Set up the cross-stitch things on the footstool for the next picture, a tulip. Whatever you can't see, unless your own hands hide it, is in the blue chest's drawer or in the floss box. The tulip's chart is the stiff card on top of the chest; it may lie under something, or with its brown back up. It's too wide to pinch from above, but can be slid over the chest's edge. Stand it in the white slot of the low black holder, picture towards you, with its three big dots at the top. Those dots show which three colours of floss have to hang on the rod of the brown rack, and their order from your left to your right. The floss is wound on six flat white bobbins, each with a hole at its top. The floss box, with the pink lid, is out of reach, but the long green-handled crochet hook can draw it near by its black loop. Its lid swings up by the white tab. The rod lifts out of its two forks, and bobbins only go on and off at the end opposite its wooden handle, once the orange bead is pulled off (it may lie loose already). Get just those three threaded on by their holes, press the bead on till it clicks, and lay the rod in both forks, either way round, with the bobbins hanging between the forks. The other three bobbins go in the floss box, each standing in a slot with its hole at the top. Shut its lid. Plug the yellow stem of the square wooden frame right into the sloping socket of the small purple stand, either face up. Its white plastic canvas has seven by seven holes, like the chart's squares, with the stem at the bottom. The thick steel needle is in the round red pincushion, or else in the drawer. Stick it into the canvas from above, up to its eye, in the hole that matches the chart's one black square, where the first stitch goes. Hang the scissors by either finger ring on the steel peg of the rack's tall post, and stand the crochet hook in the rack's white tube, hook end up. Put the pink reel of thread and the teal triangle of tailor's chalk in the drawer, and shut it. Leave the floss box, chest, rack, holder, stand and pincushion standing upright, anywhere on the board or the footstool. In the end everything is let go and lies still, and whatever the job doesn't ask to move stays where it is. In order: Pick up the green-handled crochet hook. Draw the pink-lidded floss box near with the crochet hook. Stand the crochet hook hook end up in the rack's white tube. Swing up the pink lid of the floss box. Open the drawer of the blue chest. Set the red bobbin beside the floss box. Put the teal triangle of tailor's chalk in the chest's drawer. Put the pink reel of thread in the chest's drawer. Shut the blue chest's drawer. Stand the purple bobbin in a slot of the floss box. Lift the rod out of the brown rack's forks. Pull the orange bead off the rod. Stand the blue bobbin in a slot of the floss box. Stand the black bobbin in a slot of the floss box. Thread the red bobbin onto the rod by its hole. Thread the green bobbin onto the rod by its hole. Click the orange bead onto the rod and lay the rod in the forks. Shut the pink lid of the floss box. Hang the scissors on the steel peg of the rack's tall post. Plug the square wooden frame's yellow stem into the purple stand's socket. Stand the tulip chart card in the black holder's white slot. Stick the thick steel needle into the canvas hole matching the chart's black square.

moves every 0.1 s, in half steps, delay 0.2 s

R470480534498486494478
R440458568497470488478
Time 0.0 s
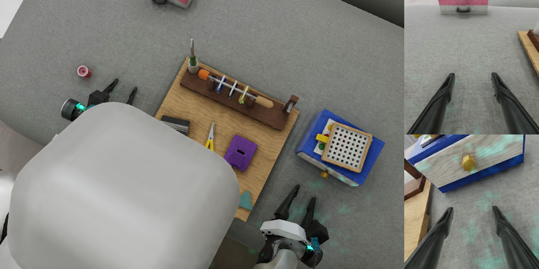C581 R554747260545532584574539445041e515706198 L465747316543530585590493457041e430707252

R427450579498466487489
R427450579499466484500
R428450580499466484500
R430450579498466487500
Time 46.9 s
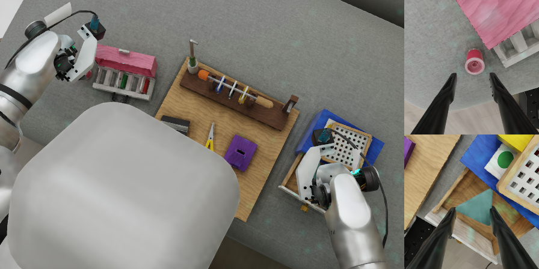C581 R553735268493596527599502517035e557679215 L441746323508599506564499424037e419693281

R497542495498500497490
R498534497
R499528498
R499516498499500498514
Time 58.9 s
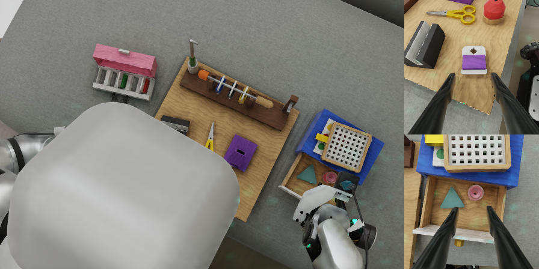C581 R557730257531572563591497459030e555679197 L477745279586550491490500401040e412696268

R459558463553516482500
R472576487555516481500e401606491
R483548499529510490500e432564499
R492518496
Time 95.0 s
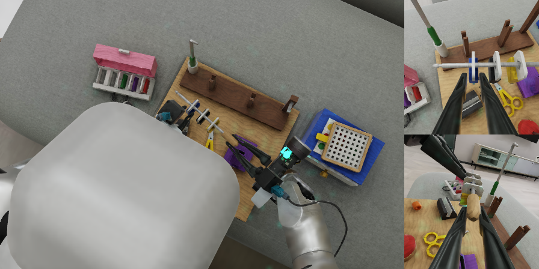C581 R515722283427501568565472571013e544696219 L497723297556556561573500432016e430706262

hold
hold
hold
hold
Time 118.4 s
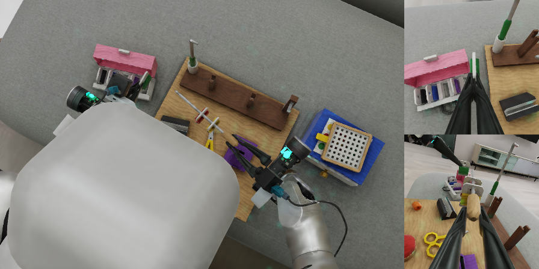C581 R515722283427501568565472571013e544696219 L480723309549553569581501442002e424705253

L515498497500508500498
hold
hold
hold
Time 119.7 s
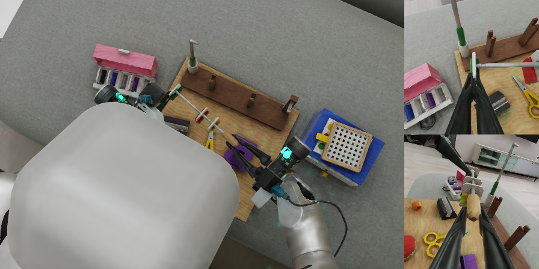C581 R515722283427501568565472571013e544696219 L489723304555555562573503432002e428706257

L505500497
hold
hold
hold
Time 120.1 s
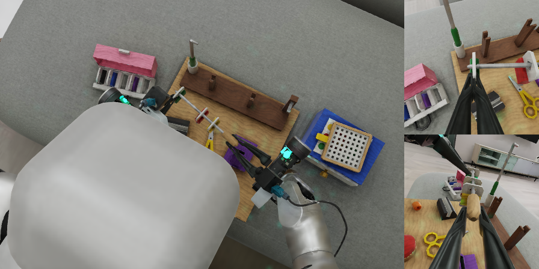C581 R515722283427501568565472571013e544696219 L491723303556555562573502432002e429706256

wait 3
L506498494
L511498488
L518498481
L525498476
L527498475
L525498476
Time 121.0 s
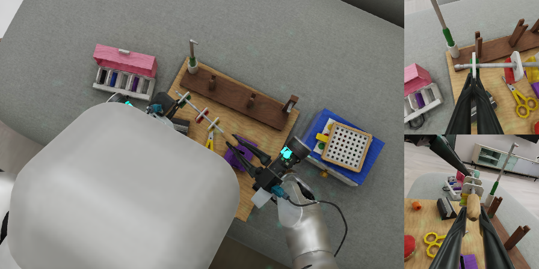C581 R515722283427501568565472571013e544696219 L495722299556555562573503432002e432707255

L515500486500500500514
L505500497500500500512
L500500500500500500507
hold
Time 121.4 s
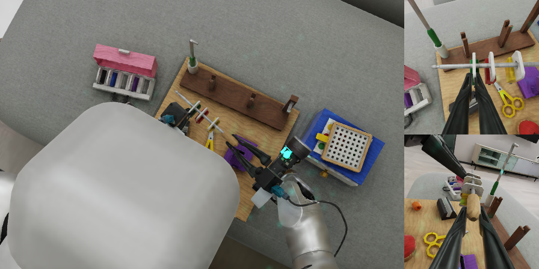C581 R515722283427501568565472571013e544696219 L498722296556555562573503432009e434707253

hold
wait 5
L485490484500502500517
L469482468500506500517
L453522461496534508509
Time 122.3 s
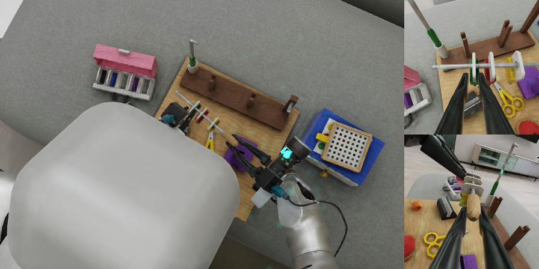C581 R515722283427501568565472571013e544696219 L497722296556555562573503432017e432707253

L445564460491560515500
L436576465492566517500
L436578465492566517500
L435576466490564518500
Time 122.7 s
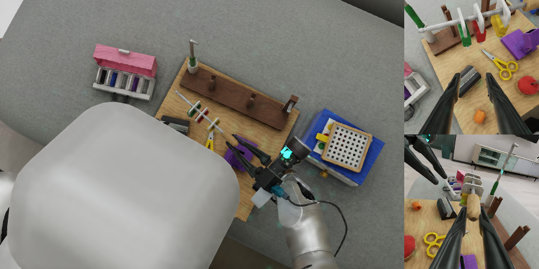C581 R515722283427501568565472571013e544696219 L488728287569561539548502412029e419703255

L436576465489566517500
L465544483497536509500
L490510499501506504500
hold
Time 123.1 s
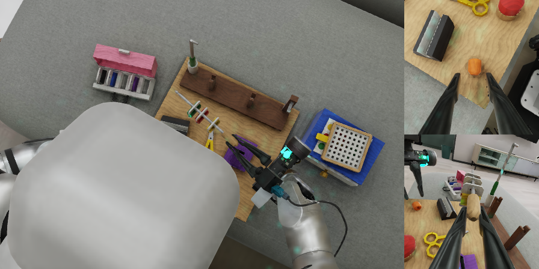C581 R515722283427501568565472571013e544696219 L475744280571571501503499400029e410696262

hold
hold
L511512502
L523524502500502500500
L525522498
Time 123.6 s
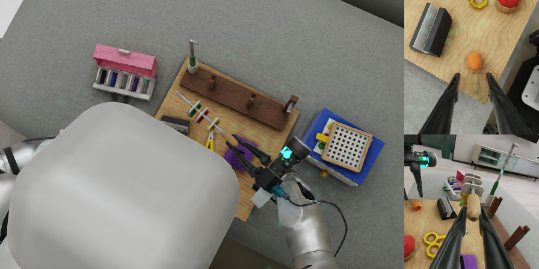C581 R515722283427501568565472571013e544696219 L476745280571571501503499400029e411697263

L521516498
L513510501
L507506500
L504502499500500500470
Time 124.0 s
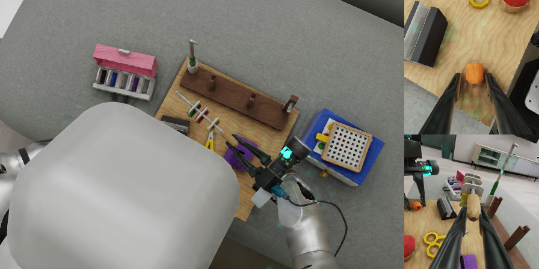C581 R515722283427501568565472571013e544696219 L480749280571571501502499400029e415699263

L503500501500500500470
L500500500500500500485
L500500500499500498486
L500500500500500500486
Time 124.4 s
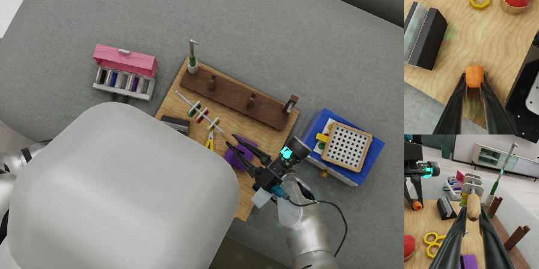C581 R515722283427501568565472571013e544696219 L480749280571571501502499400015e416700263

L500476500
L500450500
L497468502
L498492501
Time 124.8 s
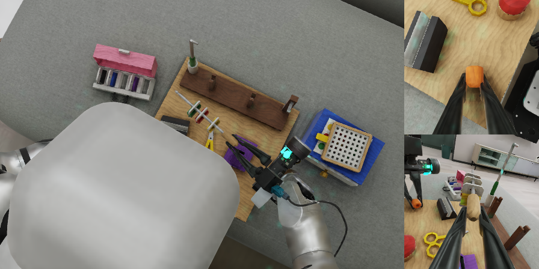C581 R515722283427501568565472571013e544696219 L481744280571571500502499400015e415699263

hold
hold
L497480514522520493490
L494460528544540488490
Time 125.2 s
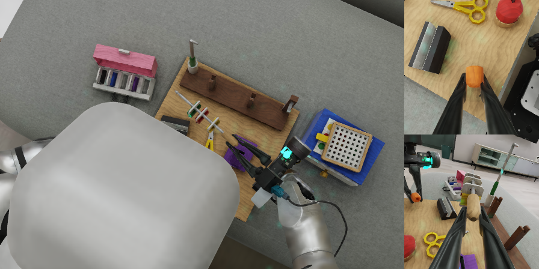C581 R515722283427501568565472571013e544696219 L481743279571571500501499400015e413698264

L500454543552546488490
L507456551551546486490
L516454568551544486490
L522454584552544488490
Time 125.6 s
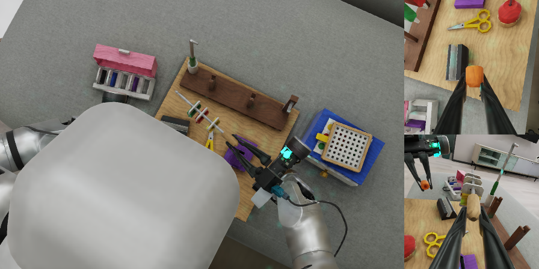C581 R515722283427501568565472571013e544696219 L481735286577564501476530408015e411694270

L531454599552544488490
L538454609549542487490
L526470565528522491490e535480546
L509490518508504497490e508488516
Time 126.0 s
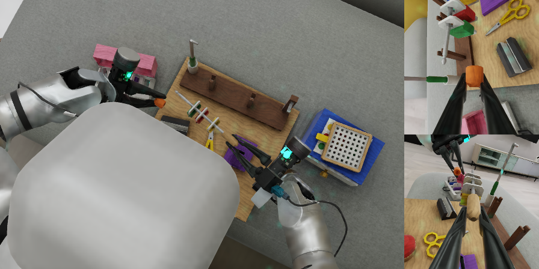C581 R515722283427501568565472571013e544696219 L487724307583555495452567444015e417690282

hold
hold
hold
L507502496493508493490
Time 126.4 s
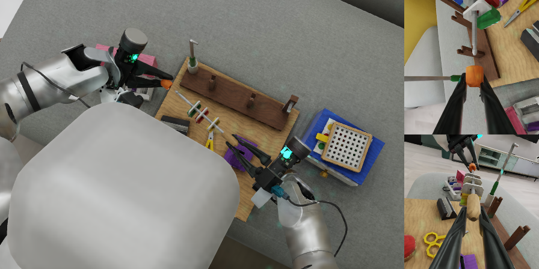C581 R515722283427501568565472571013e544696219 L488723310584554495452570447015e420688287

L513502491487516484490
L510502493492510491490
L504500499
L505500497
L507500493
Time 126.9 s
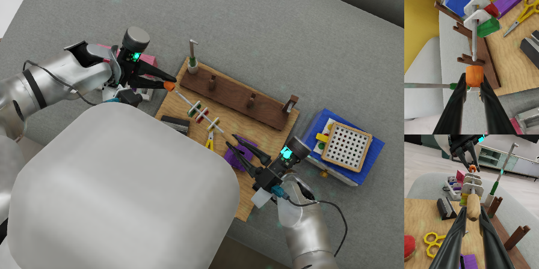C581 R515722283427501568565472571013e544696219 L490723309587548487453570446015e423689287

L510500489
L510500489
L506500494
hold
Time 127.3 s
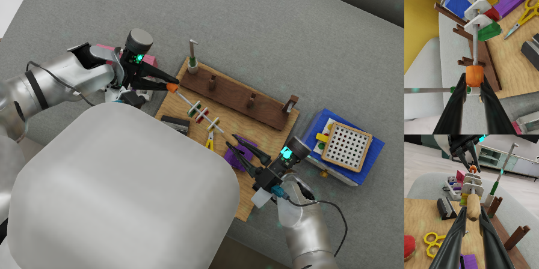C581 R515722283427501568565472571013e544696219 L491723307586548487453570446015e423689287

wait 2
L506500494
L509500492
L511500491
L509500492
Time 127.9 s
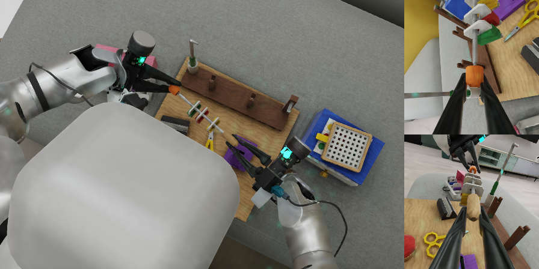C581 R515722283427501568565472571013e544696219 L492723306586548487453570446015e423690287

L510500489
L510500489
L507500493
L504498492e502494506
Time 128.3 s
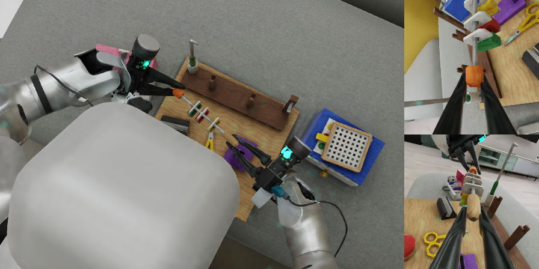C581 R515722283427501568565472570013e544696219 L494724305586549487453570446015e424690287

L504498492e502494506
L503498493
L501498494
L499498498
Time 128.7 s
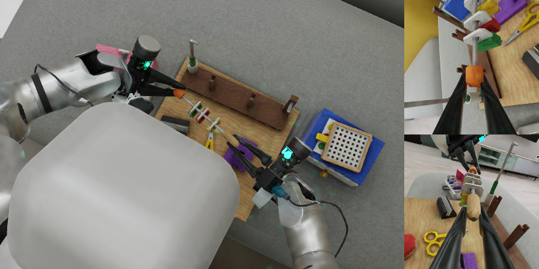C581 R515722283427501568565472570013e544696219 L494724305586549488453569446015e424689287

hold
hold
hold
hold
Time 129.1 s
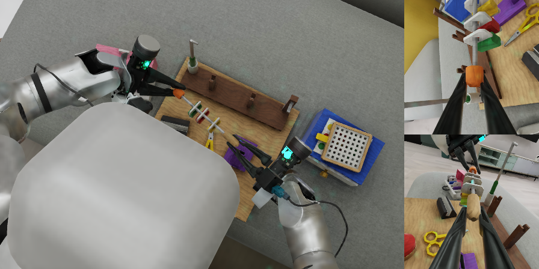C581 R515722283427501568565472570013e544696219 L494723305586549487453569446015e424689287

R498498501502500499514
R498498501502500499514
R500500500500500500510
hold
hold
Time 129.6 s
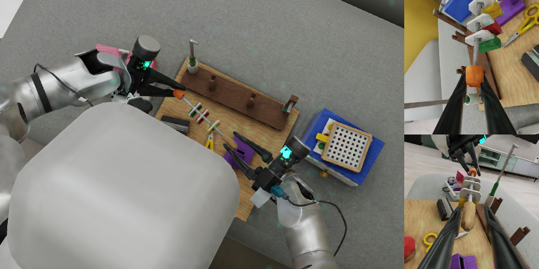C581 R515722283427501568565471570025e544696219 L494723305586548486453569446015e424689287

hold
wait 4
R523500480 L528494527501480494490
R546500460498504501500 L555488555502460489490
R543492472484530505500 L558516555502460489490
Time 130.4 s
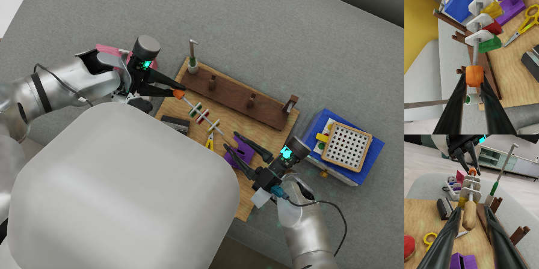C581 R517722282427501568565471570025e544695216 L496723307588547492457570443015e427691287

R536484489475554509500 L549550549501466490490
R529484490473560510500 L527538523499482496490
R528484491471560510500 L508510502
R528482491472560511500
